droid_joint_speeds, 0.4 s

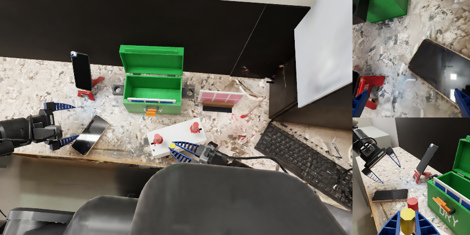R joints -7 -63 60 -137 43 6 -16, 214 29 242, 39 89 -22, 90 -42 -10, 16. L joints 6 79 -27 -75 -29 -47 62, 295 410 93, 41 -57 -71, -90 -12 -42, 101. Camera 125 17 914, 26 2 -97, 8 -100 0

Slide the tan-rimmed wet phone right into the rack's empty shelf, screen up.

[0.00, 0.00, 0.00, 0.00, 0.00, 0.00, 0.00, 1.00, 0.27, -0.17, 0.14, 0.06, 0.28, -0.03, 0.03, 0.01]
